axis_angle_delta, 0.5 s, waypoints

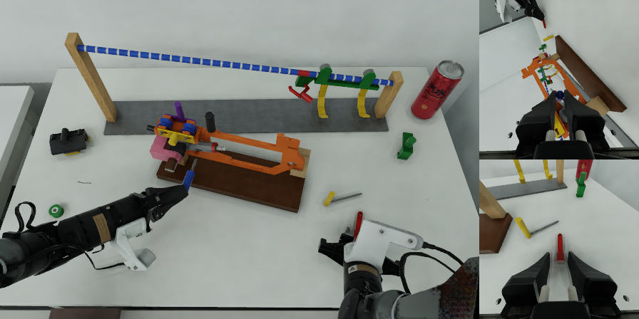R 215 -224 21, 73 -24 -64, -31 -95 0, 29. L 256 113 129, 54 -77 -33, 18 49 -85, 13. Camera -4 -7 705, 50 2 -87, 1 -100 -1

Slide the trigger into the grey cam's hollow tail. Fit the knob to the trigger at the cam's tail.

right position: 0.4 -0.3 -0.5; rotation: 0.74 0.40 0.54 1.0; gripper: 3.0
left position: 0.0 0.0 0.0; rotation: -0.29 -0.24 -0.92 0.1; gripper: 0.0
